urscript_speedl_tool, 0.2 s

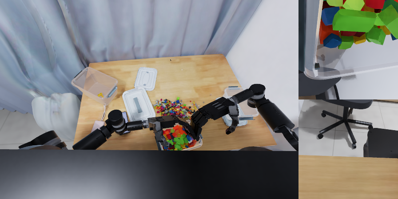R 386 709 205, -25 -6 -97, -54 84 9, 114, tips -36 85 168, 50 206 224, 46 232 198, 43 247 163. L 130 726 149, 62 -38 -69, -69 -69 -24, 113, tips -31 -93 164, 40 -212 208, 32 -236 182, 27 -252 150. Base. Camera 904, 0 86 50, 100 0 0

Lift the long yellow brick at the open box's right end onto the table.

speedl(in_tool([0.009, -0.006, 0.003, -0.04, -0.02, 0.07]), a=5) # right
rq_move(4) # right
set_thumb([0.000, 0.000, 0.000]) # right
set_index([0.000, 0.000, 0.000]) # right
set_middle([0.000, 0.000, 0.000]) # right
set_ring([0.000, 0.000, 0.000]) # right
speedl(in_tool([0.003, -0.001, 0.002, 0.00, 0.00, 0.00]), a=5) # left
rq_move(16) # left
set_thumb([0.000, 0.000, 0.000]) # left
set_index([0.000, 0.000, 0.000]) # left
set_middle([0.000, 0.000, 0.000]) # left
set_ring([0.000, 0.000, 0.000]) # left
set_base([0.000, 0.000, 0.00])
